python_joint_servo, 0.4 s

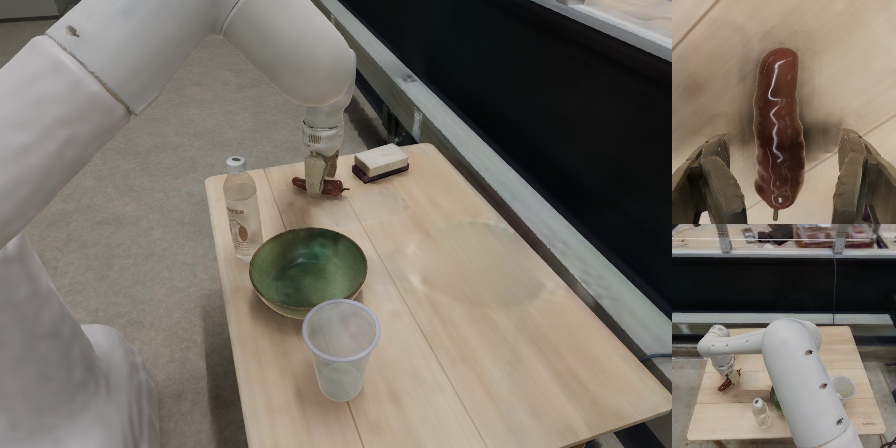R joints 24 58 48 67 -42 69 -70, 592 239 19, -1 0 -100, 65 76 -1, 86. Camera 334 -622 621, 25 74 -62, 95 -32 0
arm.servo_j([0.417, 1.013, 0.837, 1.173, -0.728, 1.209, -1.221])
arm.gripper.move(0.086)

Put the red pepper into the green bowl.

arm.servo_j([0.419, 1.022, 0.835, 1.170, -0.732, 1.202, -1.220])
arm.gripper.move(0.085)
